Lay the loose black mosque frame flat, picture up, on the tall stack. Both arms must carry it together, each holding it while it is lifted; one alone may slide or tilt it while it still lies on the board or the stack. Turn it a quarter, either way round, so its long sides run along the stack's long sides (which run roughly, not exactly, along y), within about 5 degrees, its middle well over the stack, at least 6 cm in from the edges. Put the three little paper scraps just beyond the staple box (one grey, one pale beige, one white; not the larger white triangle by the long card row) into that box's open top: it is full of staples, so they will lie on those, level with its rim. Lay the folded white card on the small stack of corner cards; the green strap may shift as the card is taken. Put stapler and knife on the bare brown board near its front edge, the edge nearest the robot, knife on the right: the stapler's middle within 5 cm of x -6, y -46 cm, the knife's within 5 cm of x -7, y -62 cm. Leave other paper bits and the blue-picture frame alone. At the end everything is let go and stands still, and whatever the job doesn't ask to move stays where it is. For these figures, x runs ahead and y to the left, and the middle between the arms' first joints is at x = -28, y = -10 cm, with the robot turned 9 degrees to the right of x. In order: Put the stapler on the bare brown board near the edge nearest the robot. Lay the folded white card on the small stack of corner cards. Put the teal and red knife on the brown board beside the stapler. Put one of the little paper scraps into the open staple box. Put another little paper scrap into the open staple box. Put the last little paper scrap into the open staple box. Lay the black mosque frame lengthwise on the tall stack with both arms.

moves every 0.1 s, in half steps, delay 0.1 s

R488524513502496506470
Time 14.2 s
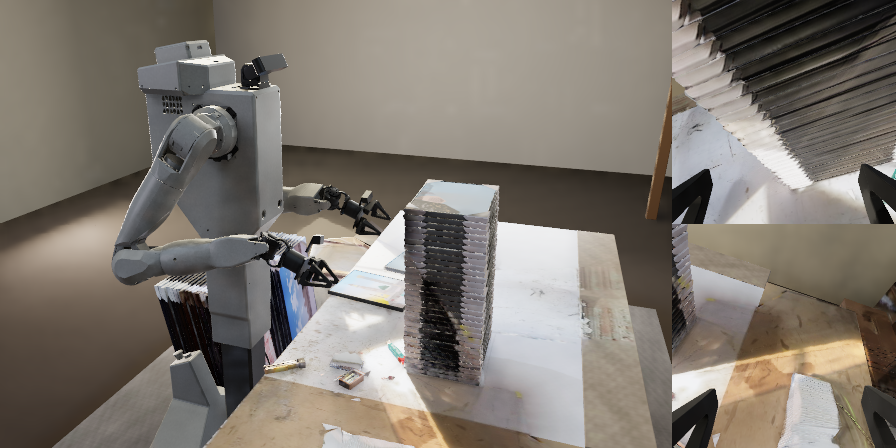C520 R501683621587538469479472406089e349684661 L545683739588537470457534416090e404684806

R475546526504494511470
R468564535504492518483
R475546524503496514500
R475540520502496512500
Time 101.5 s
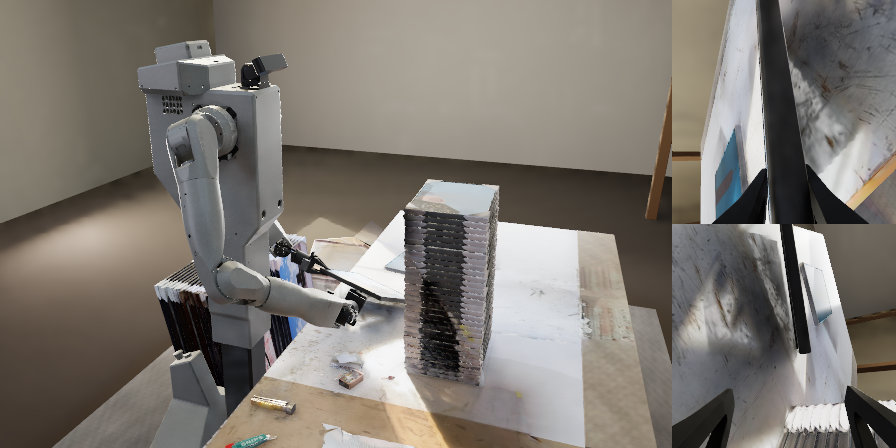C520 R519751721523532592543412520069e423683622 L494760809589538476456587477021e381653835

R518502526 L510468486496516495481e504486516
R505504519 L507474491498510494481
R499506520 L504480488498510494490
R499508520e521492499 L504482488498512494490
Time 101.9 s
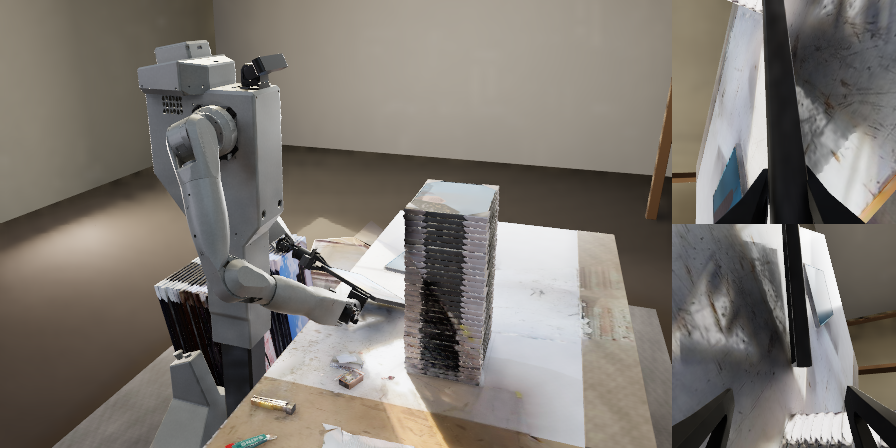C520 R522751725524532592543412519069e427683625 L495757808587538468454586478020e382650838

R499508522e525492498 L506482487498512494490
R500506519 L504482488498512494490e501498504
R508500516 L502484489498512494490e500498500
R502504518 L503484490498510494490
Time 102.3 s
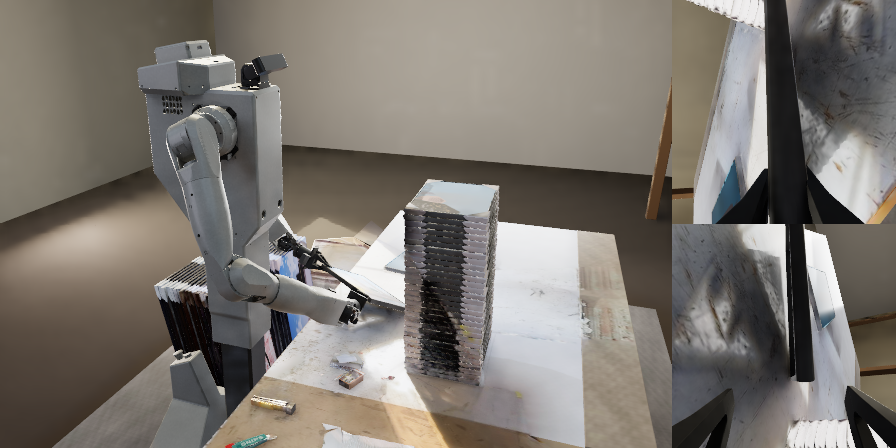C520 R522753728523532592543412520069e429683626 L495755806584538461452586481019e383649840

R497506516 L502486493500504494490
R495504510 L502486495500504494490
R496502506e511492490 L502486495500502494490
R495504504e511492490 L503486497500502494490
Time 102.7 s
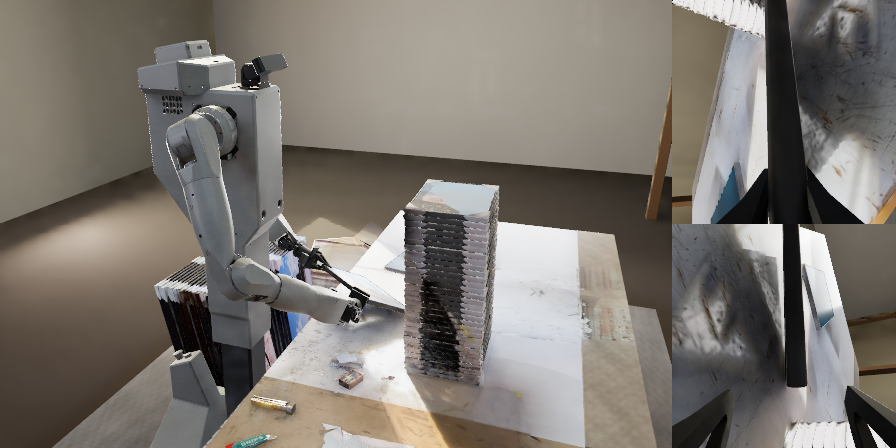C520 R523753730524532592543412519069e430683628 L495755806583538459452586482019e383649840

R496502501 L503486497500502494490
L505486496500502494490
L505488496
L506490498
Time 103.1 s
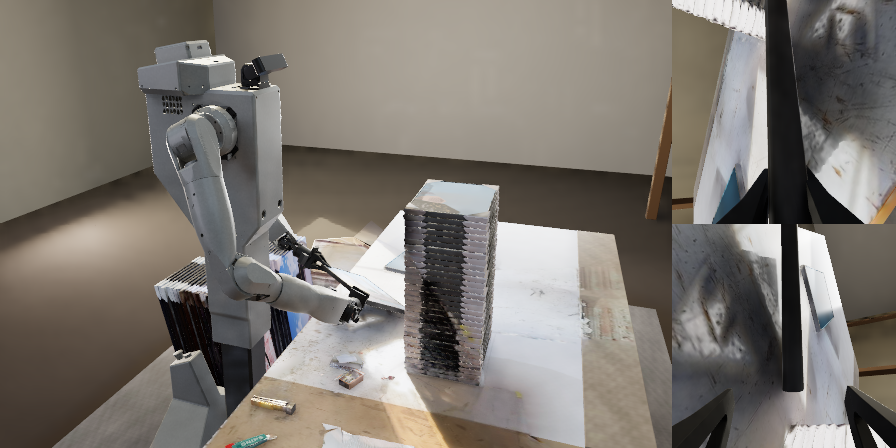C520 R523753730524532592543412519069e431682627 L494755805583538458452586483019e383649840

L506490500
L507492502
L506492500
L504494501
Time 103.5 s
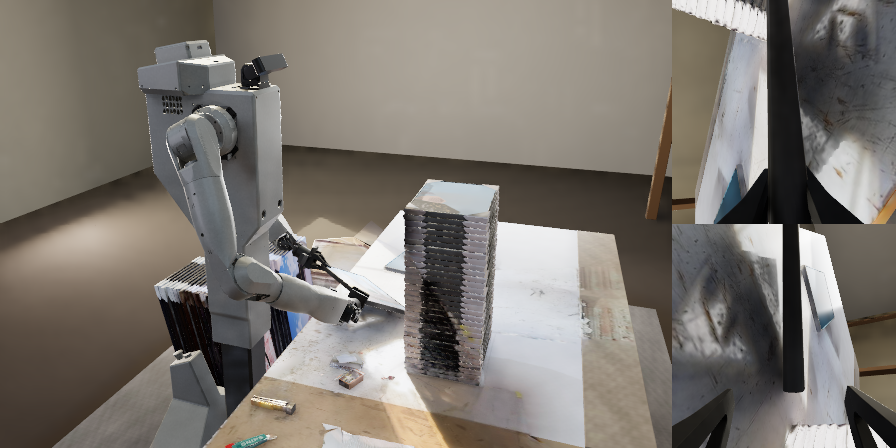C520 R523753730523532592543412519069e432682627 L494755805583537458453586483019e383649840

L504496501
L504496501
L504498501
L503498501
hold
R514506516500498500481
R529514532500496500481
R524506532500496500490
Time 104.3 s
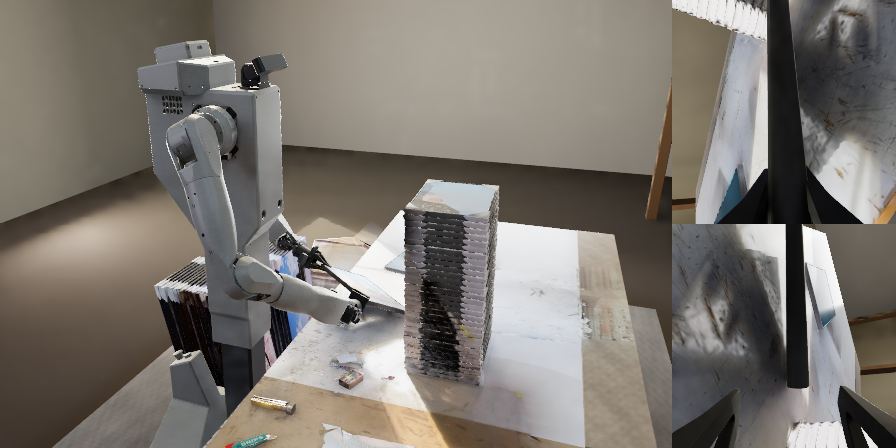C520 R524755730524533591544412520054e433682628 L494755805583537458453587483018e383649840

R520496544
R514502540502494499500
R513514531e536494529
R508504523e531492514
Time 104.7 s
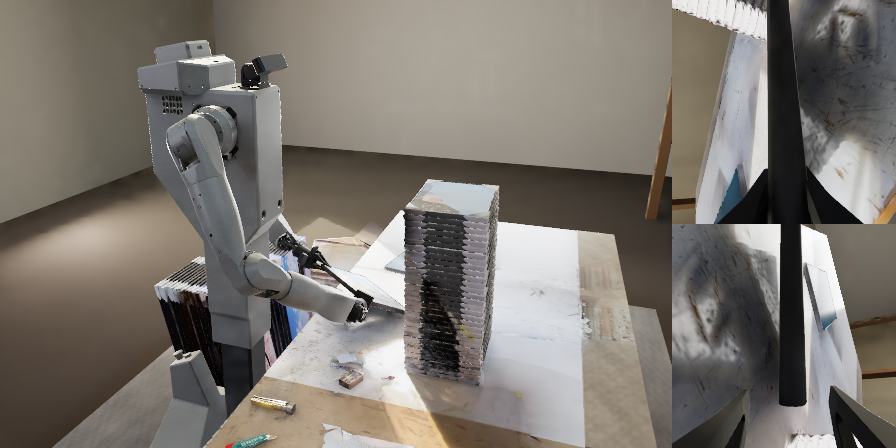C520 R528757736522532592543412520049e438682635 L494755805583537458453587483018e383649840

R511498519
R515498518
R509504518
R506500521
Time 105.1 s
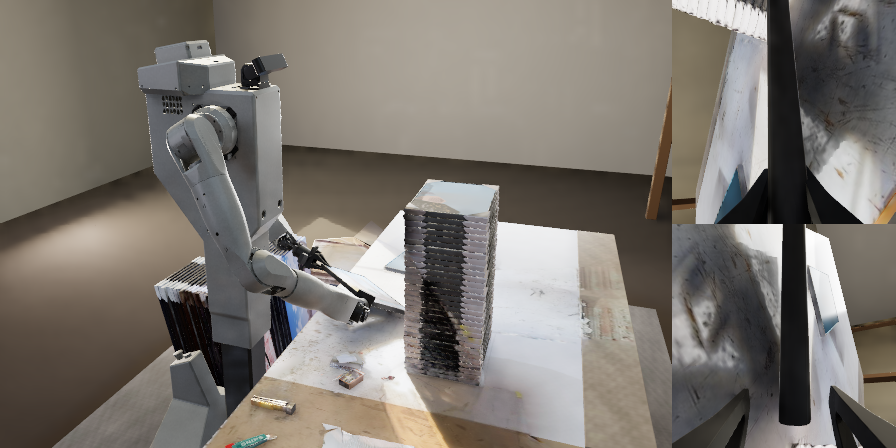C520 R529758739521532592543412521049e442682637 L494755805583537458453587483018e383649840

R504502522
R503504520e517494511
R502504518e518494508
R504498511500498500460
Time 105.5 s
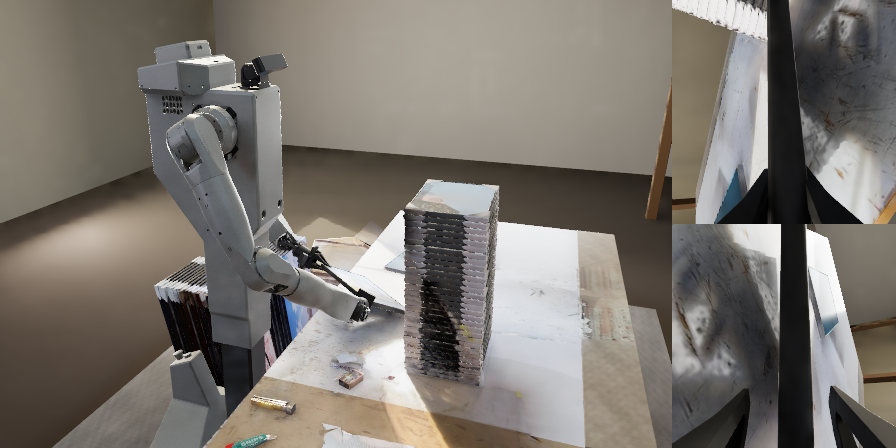C520 R529759743520532593543412521049e444682640 L494755805583537458453587482018e383649840

R510492505500500500460
R506494504500500500464
R501502502497500499483
R501502502499500498483
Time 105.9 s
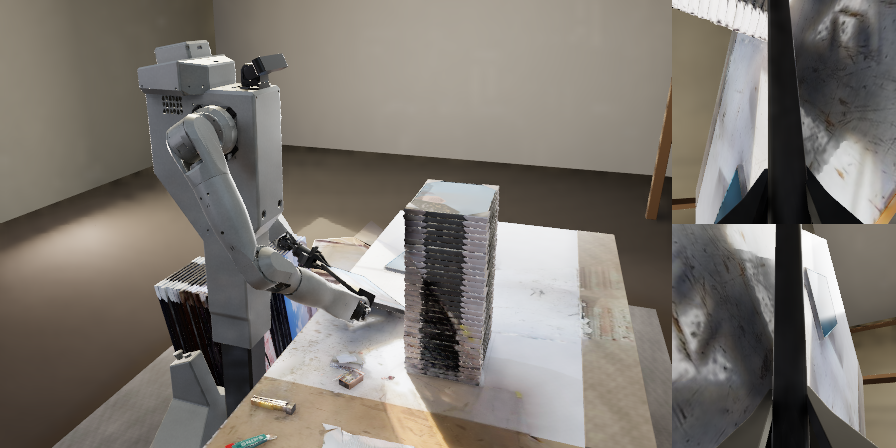C520 R530758744520531593543412520018e445681640 L494754805583536458453587482018e383649840

R501502502497500499483
hold
hold
hold
hold
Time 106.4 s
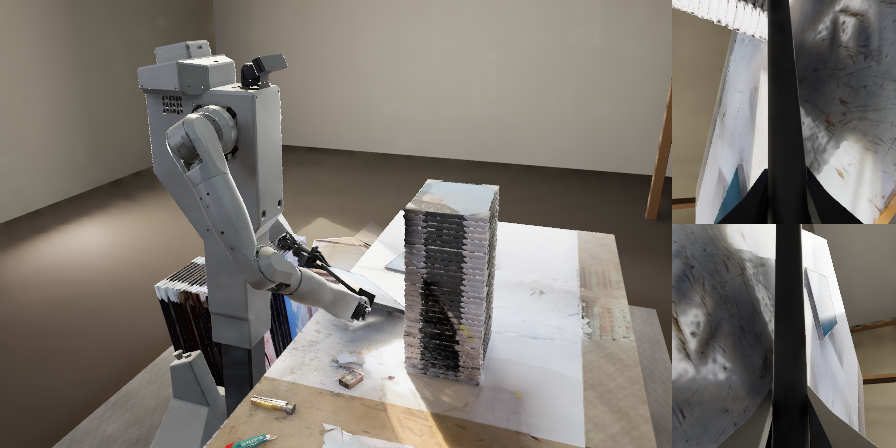C520 R530758744521531593543412520018e445681640 L494754805583536458453587482018e382649839

R502466506501502497490 L507464508501502497490
R507430512 L512428517502504495490
R506404517504502494490 L512402517502504493490
R503404514502500495490 L501402515501502496490e394538349
R501400515507502495490 L504386518505504496490e407532355
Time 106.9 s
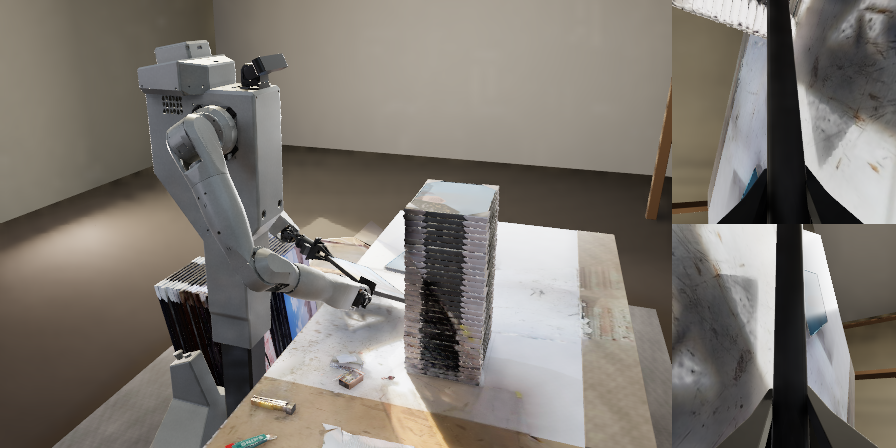C520 R532746746524532592542411520018e444680635 L498744808584534457456588483018e374650831

R505394519509502495490 L509370526507506495490e421524369
R507386525510502492490 L511360530509506495490e435518385
R506386523510500492490 L510360528508506493490e449512406
R504388518508500493490 L508368523506506494490e463508428
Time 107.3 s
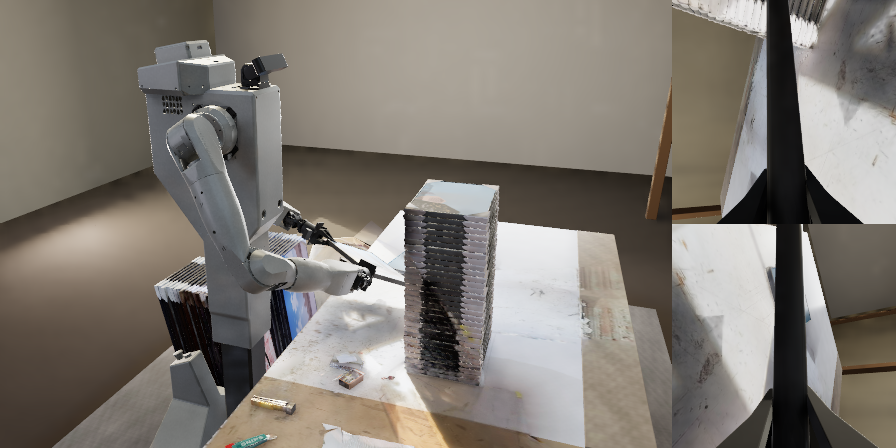C520 R533729749528529592540410517018e442678629 L500726812583533455457590487018e364653816

R506396511506500494490 L507386514502504495490
R504400505504502492490e494494483 L511400507500504494490
R502398506503502490490e493496486 L513400508501506491490e494502483
R499396509503504490490 L510396511502506489490e496506482
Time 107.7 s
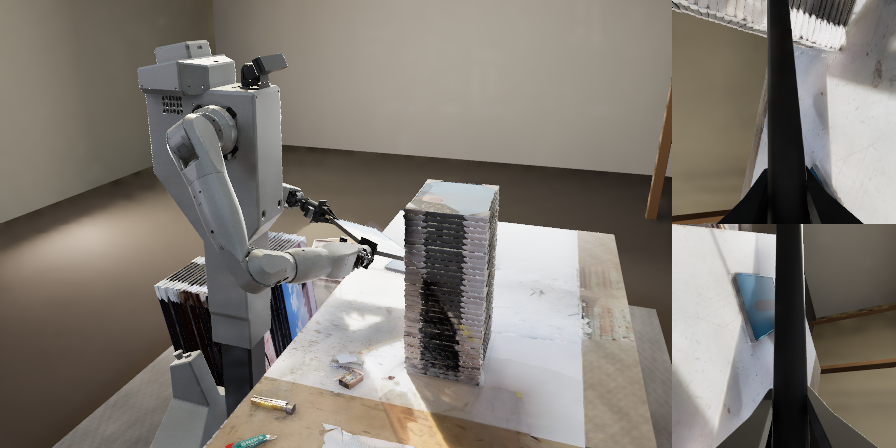C520 R534708753531524592536408512018e443677626 L503704816583531453461591490018e360654808

R499398509503502490490 L510400509501506491490
R501396504503502490490 L510402505501506491490
R503392503503504490490 L515396505500506489490e504504501
R499388504503502490490 L511394507502506489490e506506500
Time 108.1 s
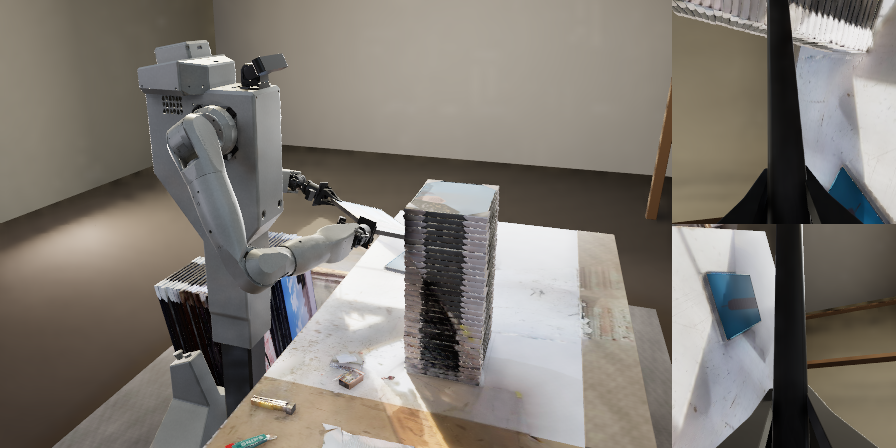C520 R535688755535521591531406510018e443675624 L505685819583527451465593493018e359653808

R501390502502502489490 L510396505503506490490
R501390502502502489490 L511398502501506491490
R501390502503504490490e513494502 L512396504501508491490e514502521
R499390504503502490490e515494507 L513396506503508490490e516504522
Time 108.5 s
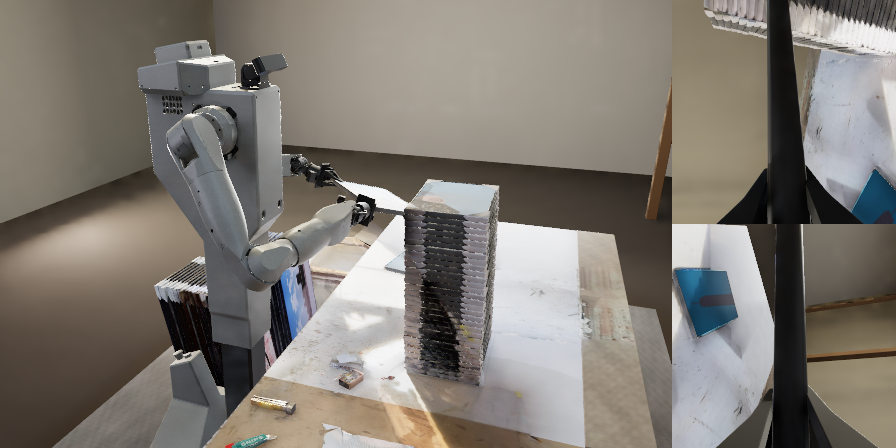C520 R535667756539518590526404508018e446673622 L507665821583523449470595495018e360652811

R501392504502502489490 L513396508502506489490
R502392506502504489490 L513396508502506489490
R502390506502504489490 L513396508503506490490e522496539
R503390501502502489490 L515396505503506490490e529506534
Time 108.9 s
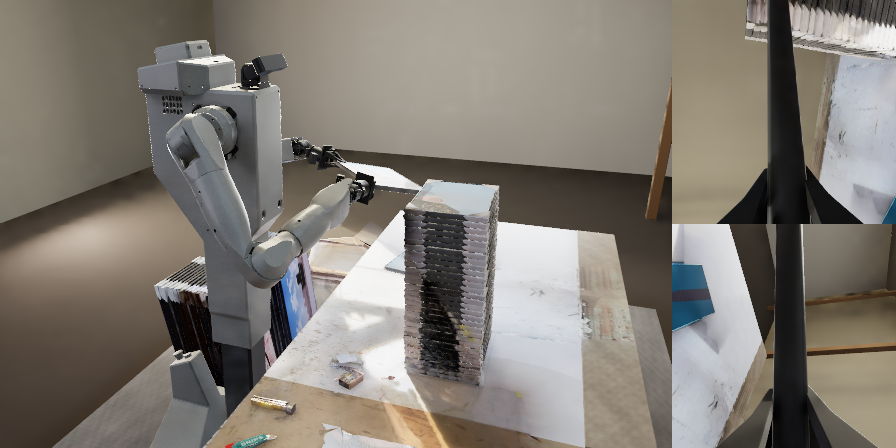C520 R535647757543515589521402506018e451671624 L509646823582519446476597497018e363651817

R507392495502504489490 L518398502502506489490
R510394481503504486490 L526402484502506487490
R513400470503504486490 L531406474504508488490e555526533
R512420451502510489490 L543424459503514490490e579544537
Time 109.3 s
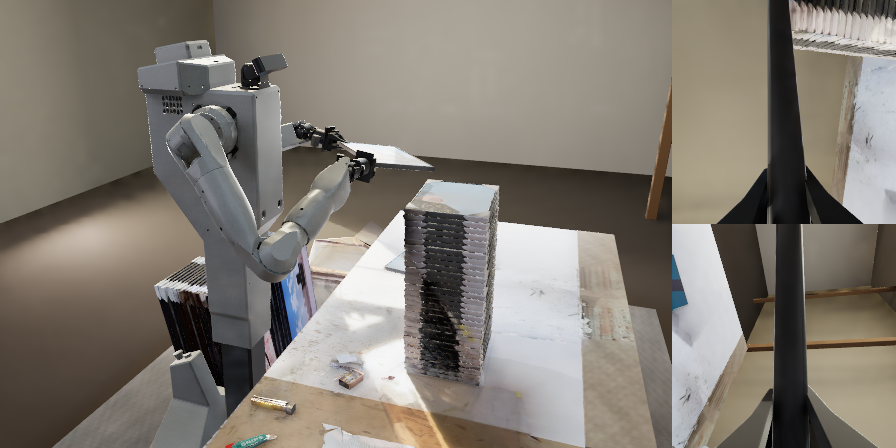C520 R537627755547511587515401504018e456667624 L513627822581514443482598499018e370651825

R509432435502518489490e491492474 L556434450502520489490
R506458428501520491490e474502469 L560456442501522491490
R505478432502520493490 L556476442502522495490e601542532
R503496448501514497490 L542490457501516497490e591556503
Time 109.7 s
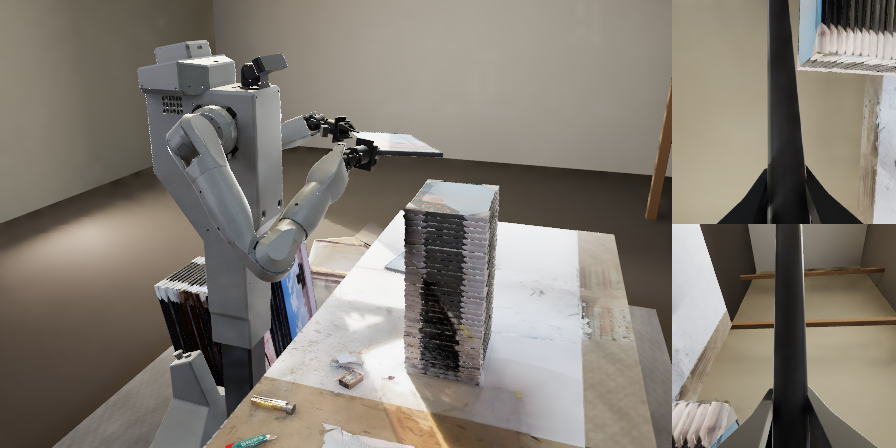C520 R539616743558508581510400502018e456665620 L523616813574510434488599501018e385657834

R506500445499512496490 L544496450501516496490e593562492
R509500437500512494490 L547496443500516494490
R509502442500512494490 L541494449502514493490
R506506445501510496490 L537496448502514495490
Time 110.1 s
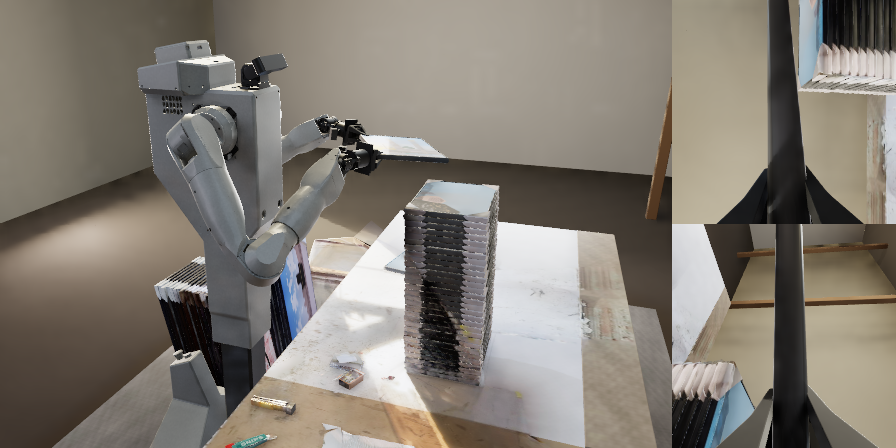C520 R540617732566507575509400502018e450666614 L532617803567509427489599502018e401666834

R507506442499512496490 L540502447501514496490e566518506
R507506444499510496490 L539502448501514496490e563518505
R507506444501512496490 L539498448501514496490
R507508444501512496490 L540498445502514495490
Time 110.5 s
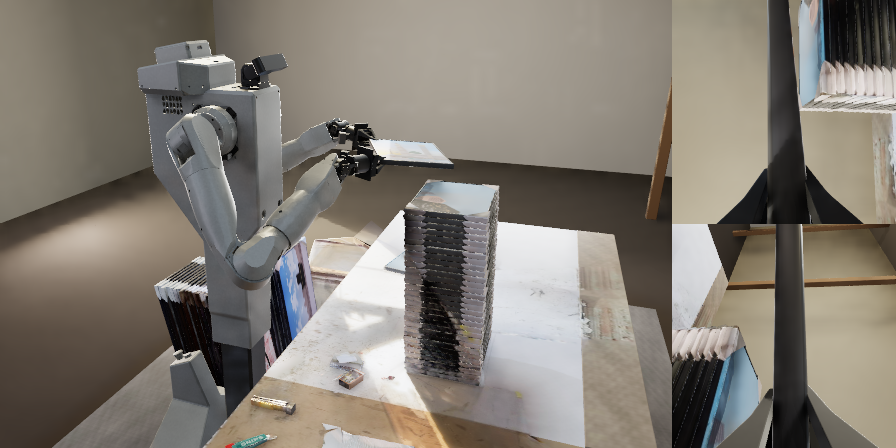C520 R542619722572507569508400501018e443666608 L540619793561508421490599503018e412668836

R508508446501510496490 L539500450502514495490
R510506445501510496490 L540498447501514496490
R510504445501512496490 L540498445501514496490
R508504446500512494490 L539496448500514494490e560490519
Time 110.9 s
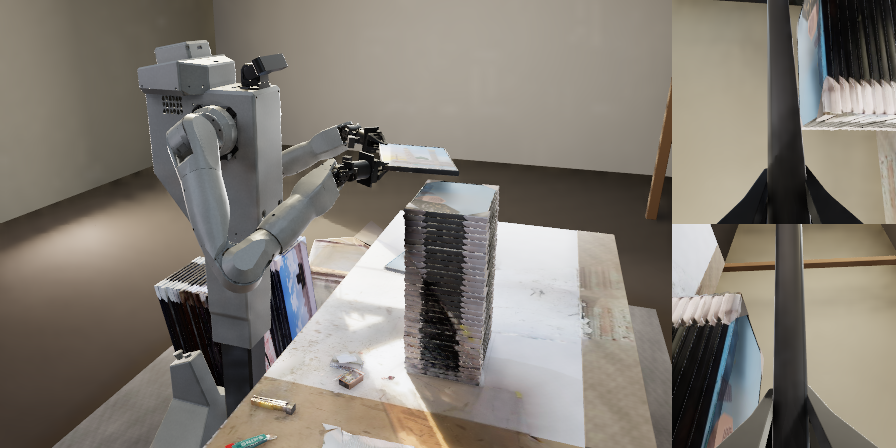C520 R544621712578506563507400500018e437666604 L548621782554508416491600504018e423669838

R508504446500512494490 L539498448500514494490e561486521
R510506445499510496490 L542498445501514496490
R511506447499510496490 L540498447501514496490
R509502448500510494490e471502489 L542494446502514493490
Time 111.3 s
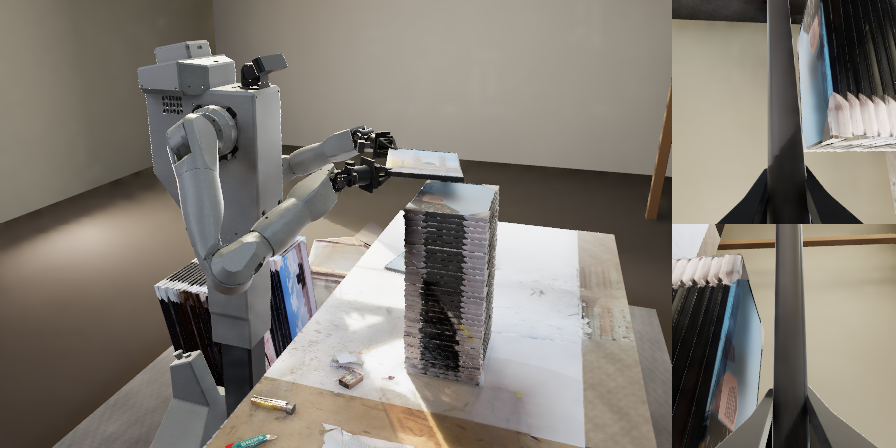C520 R546623701583505555506400500018e432665600 L556624771547507412493600504018e435667841

R510504450500510494490e469506492 L542496445502514493490e573480514
R510506450501510496490 L542496446502512495490e572474517
R511512454501510497490 L543500448502514495490
R510512452501512496490 L544500446501514496490
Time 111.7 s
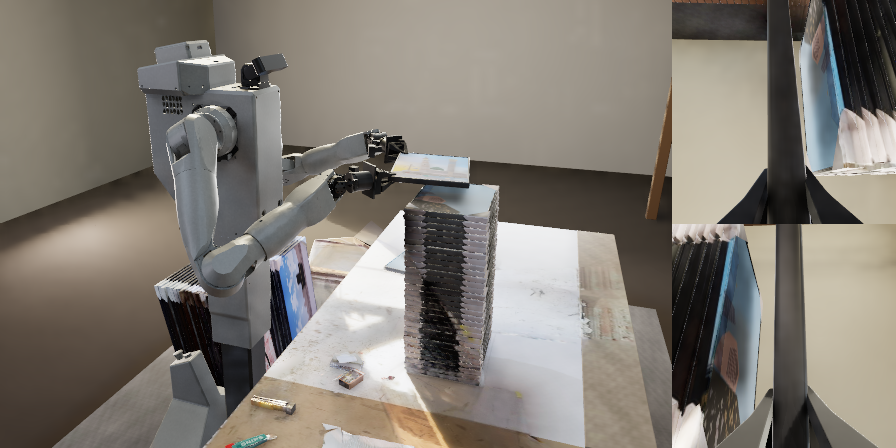C520 R549625691588503548504400500018e426666598 L564625760539506408496600504018e448665842

R509512454501512496490 L545502448500514494490
R508526463501508496490 L534514458500510494490e552482503
R508534474499504496490 L523524470501506496490e532484506
R504538482 L514530480502506499490
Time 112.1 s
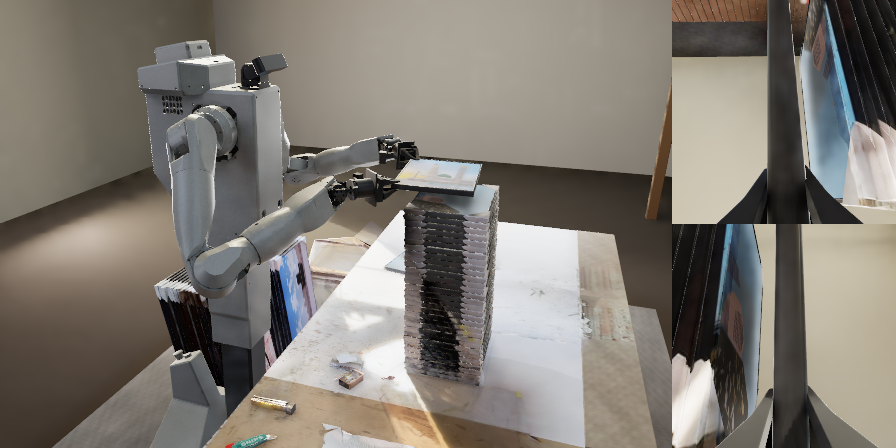C520 R551629683591501541502400500018e422666597 L572628750532504405499600504018e460664840

R500526489499500498490 L507522489
R500520494 L502516495
R499518498 L500514500e498484518
R500522500 L500518500e499476526
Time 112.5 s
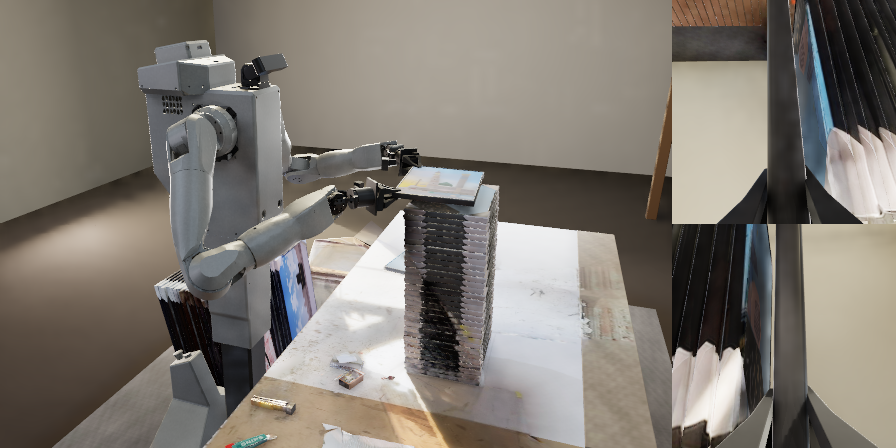C520 R551634681592501540501400499018e419667597 L574634748530505405499600505018e461663841

R498520501 L501514502
R498516501 L498512501
R498512501 L499512498e500482517
R498514501 L500514500e502474523
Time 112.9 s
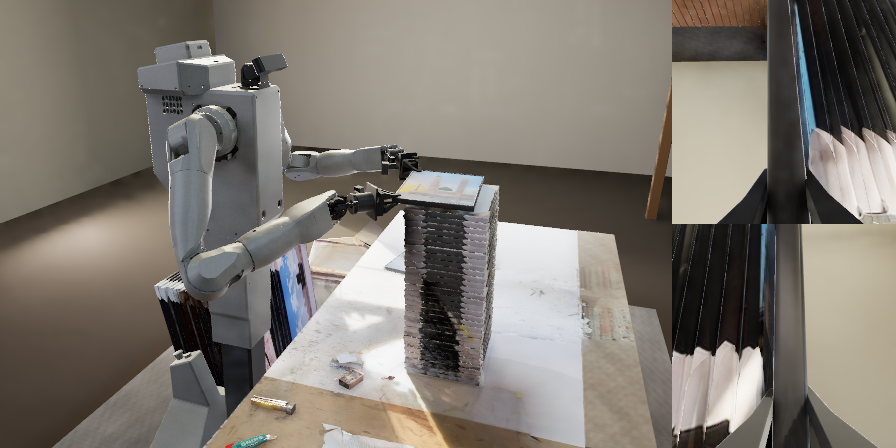C520 R552638681592501540501400499018e417668597 L574637748530505405499600505018e461660844

R498516501 L501510502
R498510501 L499506503
Le503484514
Le503484514
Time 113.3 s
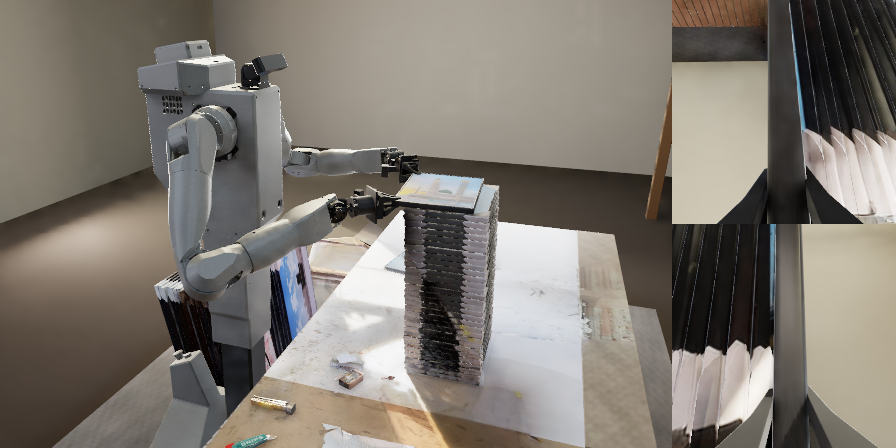C520 R551640681592501540501400499018e416668597 L574640748530505405499600505018e461658846

hold
hold
hold
hold
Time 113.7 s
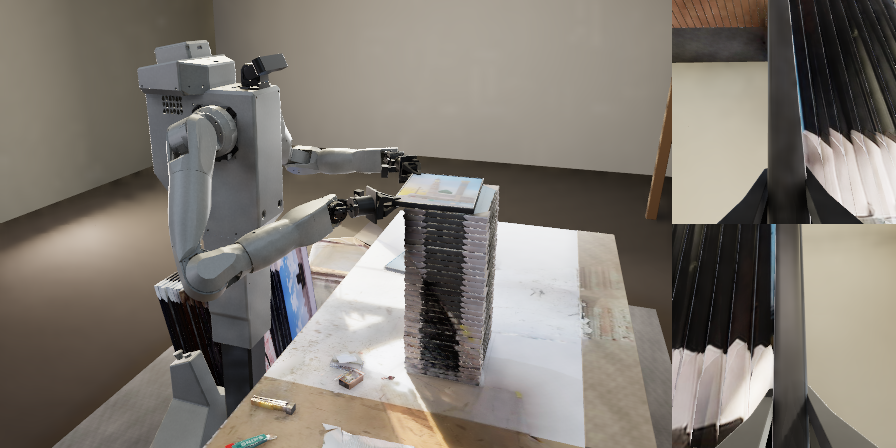C520 R551640681592501540501400499018e416668597 L573640748530505405499600505018e461656847

hold
R501500502500500500533 L501498502500500500533
R501500502500500500533 L501498502500500500533
R501498502500500500528 L502498499499500498528
R499498503503500501508 L499502496500500500508
hold
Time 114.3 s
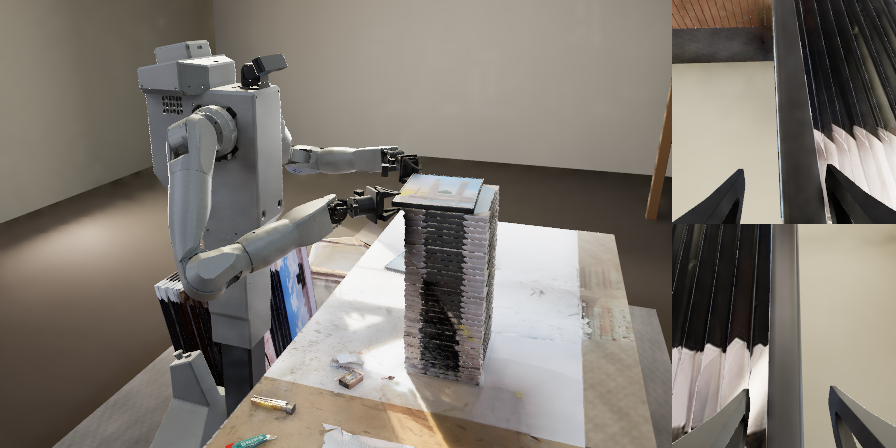C520 R552640681592500540500400500049e416668597 L574639748530506405500600506049e461656848

L499504498
hold
hold
hold
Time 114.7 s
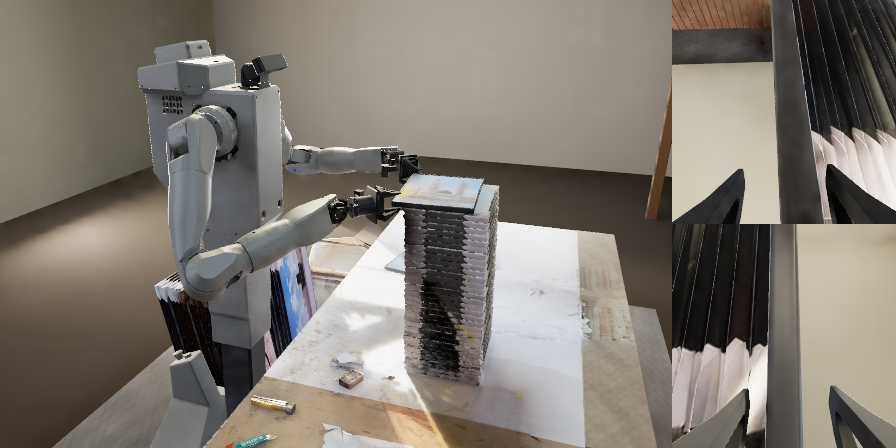C520 R552640680592500540500400500049e416668597 L574639748530506405500600506049e461655848

R493502498 L496500506
R484500497 L492500513
R461500493 L478498533e472466535
R447504487 L467502544e461454546
R456508490 L469506537e469454543
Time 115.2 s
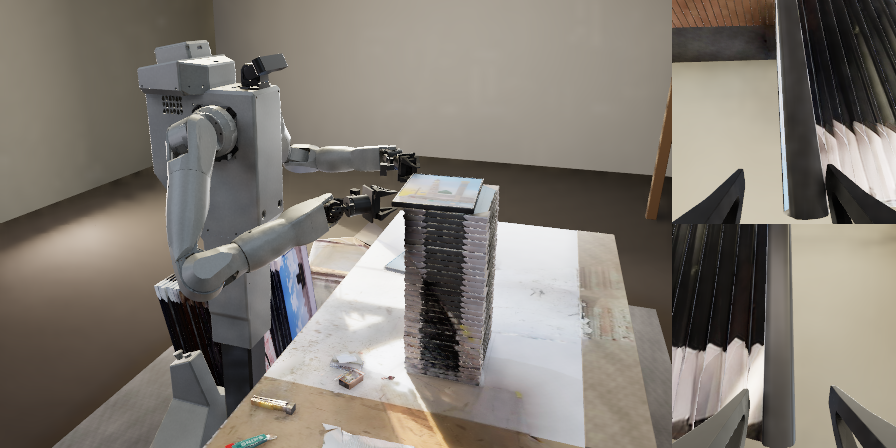C520 R547639680592500540500400500049e413667596 L572638752531505405500600505049e459654850

R465508491 L470510530
R469504492 L473510525
R468498493 L478502523e477470525
R472504493 L481504519e482462528
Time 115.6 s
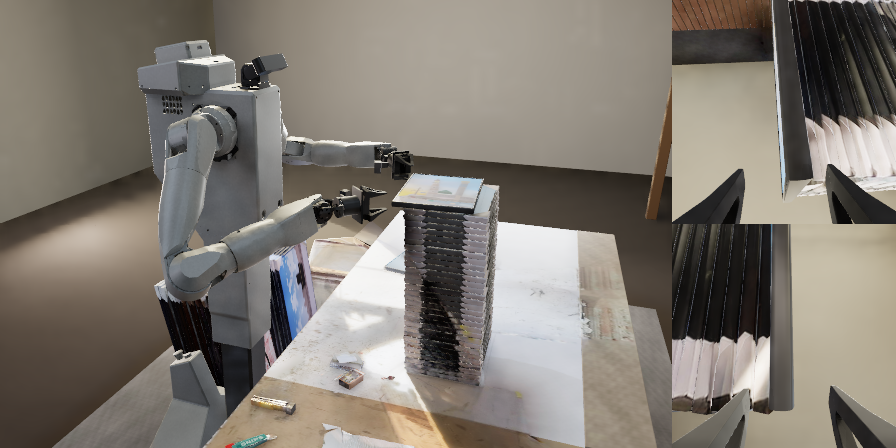C520 R540640679591500540500400500049e406665593 L567638758530505405501600506049e453647856

R479506495 L485510516
R483504495 L488504515
R485502495 L490498512
R483500495 L487500511e492466520
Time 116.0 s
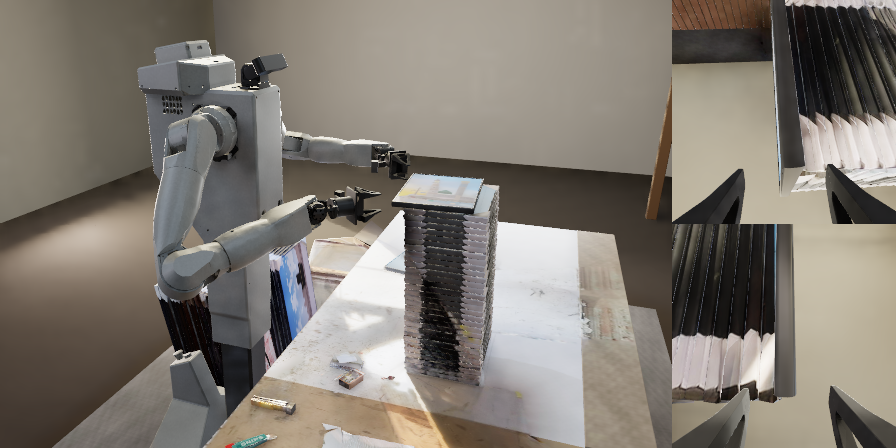C520 R536640678591501540501400500049e402664591 L565638762530506405500600507049e450642859

R483500495 L487504511e492458524
R488502496 L490512508
R494504496 L495506504
hold
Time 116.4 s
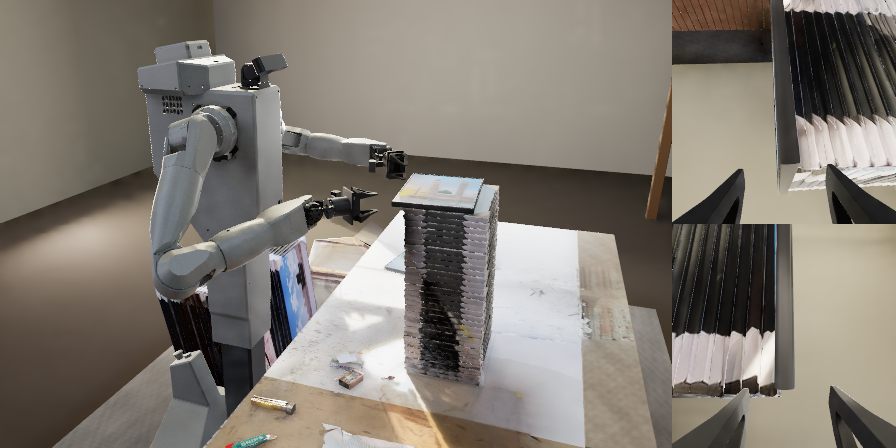C520 R533640678591501540501400500049e400663590 L563639763530506405499600506049e449638862

Le501492504
Le501492504
hold
hold
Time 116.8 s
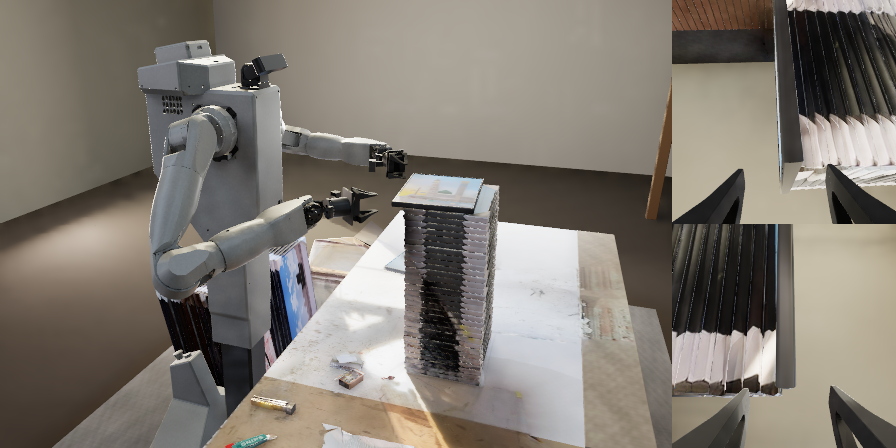C520 R533640677592501540501400500049e400662590 L563639764530505405499600506049e448637862

hold
hold
hold
hold
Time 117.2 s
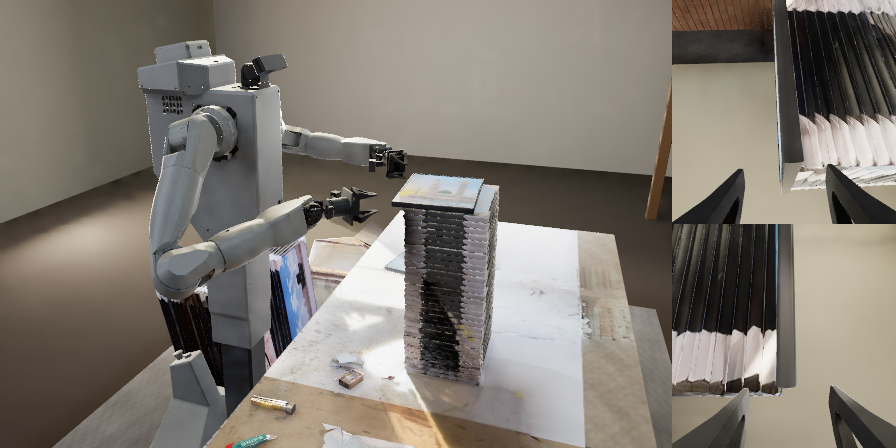C520 R533640677592501540501400500049e400662590 L563639764530506405499600506049e448637863

hold
hold
hold
hold
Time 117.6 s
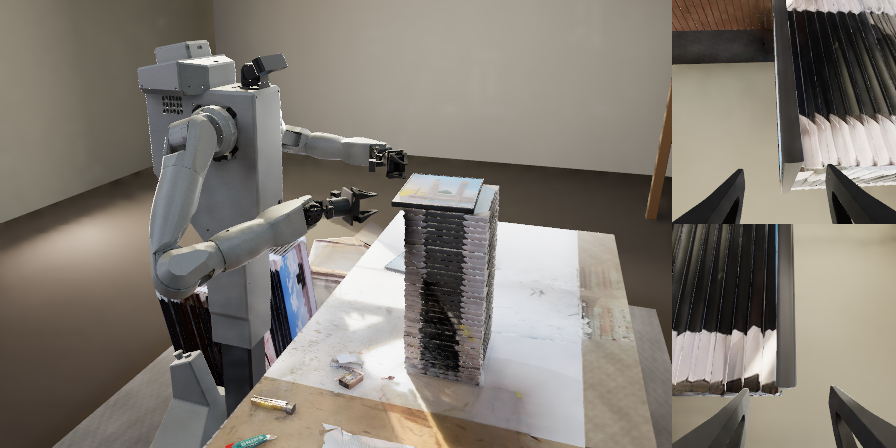C520 R533640677592501540501400500049e400662590 L563639764530506405499600506049e449637863

hold
hold
hold
hold
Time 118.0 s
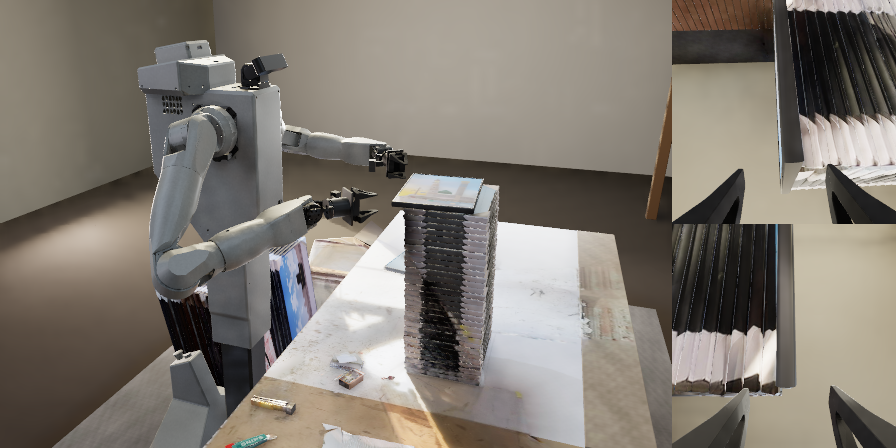C520 R533640677592501540501400500049e400662590 L563639764530506405500600506049e449637863

done
